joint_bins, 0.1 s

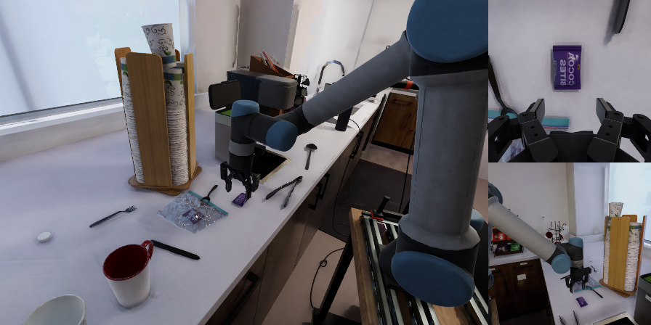R joints -204 -73 117 -134 -90 80, 517 -81 64, 0 0 -100, -97 23 0, 64. Camera 339 538 536, 23 -84 -48, -95 -30 8

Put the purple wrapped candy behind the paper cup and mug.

124 130 129 125 128 124 191
